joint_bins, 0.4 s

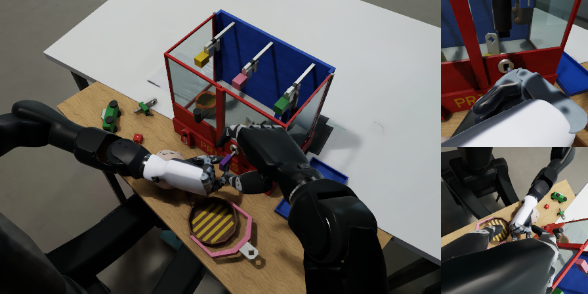R joints -63 -65 41 -11 26 -9 38, 382 -143 309, -34 54 -77, 52 79 33, 45, tips -22 101 166, -25 164 181, -27 98 112, -47 103 114, -63 103 107. L joints -45 25 -67 0 136 5 3, 471 -64 102, 91 -17 -39, -18 -98 0, 12, tips 47 115 157, 49 153 160, 42 111 102, 62 113 95, 78 117 89. Camera 156 -340 821, 40 37 -84, 68 -74 0

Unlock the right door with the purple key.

128 128 128 128 128 128 128 179 128 128 128 128 128 128 128 128 128 128 128 128 128 128 128 128 131 128 123 127 126 126 0 128 128 128 128 128 128 128 128 128 128 128 128 128 128 128
